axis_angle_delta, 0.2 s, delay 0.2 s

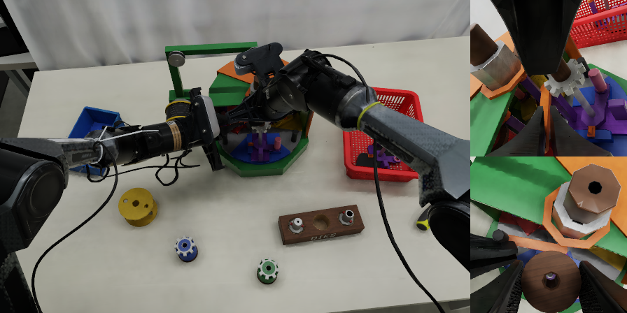R 417 -36 174, 44 19 -88, 37 -93 -2, 40. L 418 15 134, 46 -82 -34, -84 -27 -47, 0. Camera -6 8 716, 51 1 -86, -1 -100 -2

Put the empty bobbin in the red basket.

right position: -2.4 -5.4 0.7; rotation: 0.02 0.13 -0.99 2.3; gripper: 2.9
left rotation: 0.28 0.91 -0.30 0.1
